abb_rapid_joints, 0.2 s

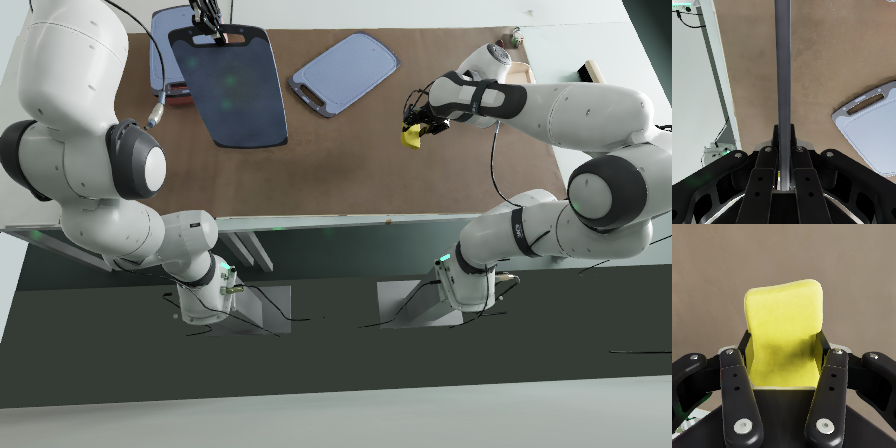R joints 25 -27 -12 -159 24 141 7, 369 -251 104, 7 38 -92, -15 -91 -39, 51. L joints 8 -13 -21 -94 -17 74 -102, 420 254 416, -18 -19 -97, 98 -2 -18, 8. Camera -289 23 1041, 36 -2 -93, -4 -100 1
T_ROB_R: MoveAbsJ [25.1,-26.6,-11.8,-159.5,24.4,141.1,6.6], vmax, fine, tool0;
T_ROB_R: g_MoveTo 51.2;
T_ROB_L: MoveAbsJ [8.2,-13.3,-20.7,-93.5,-17.4,74.0,-101.6], vmax, fine, tool0;
T_ROB_L: g_MoveTo 8.0;

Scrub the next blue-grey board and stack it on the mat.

T_ROB_R: MoveAbsJ [24.4,-25.0,-11.6,-158.0,23.2,140.3,6.8], vmax, fine, tool0;
T_ROB_R: g_MoveTo 11.5;
T_ROB_L: MoveAbsJ [4.8,-20.9,-16.5,-102.5,-19.3,86.7,-65.3], vmax, fine, tool0;
T_ROB_L: g_MoveTo 0.0;
